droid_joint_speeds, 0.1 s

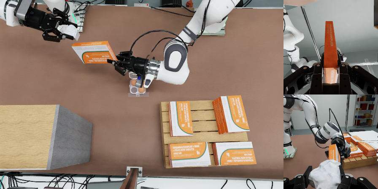R joints 12 -29 -4 -145 77 114 -110, 418 -254 457, 14 94 -32, 99 -15 -2, 56. L joints -19 36 -21 -95 -99 114 -33, 478 -113 350, -22 -97 3, 95 -21 23, 26. Camera 876 35 1040, -32 0 -95, -2 100 0

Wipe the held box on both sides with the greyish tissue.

[-0.01, 0.30, -0.08, 0.31, -0.23, -0.56, -0.16, 0.81, 0.04, 0.03, -0.06, 0.02, 0.03, 0.05, -1.91, 1.00]
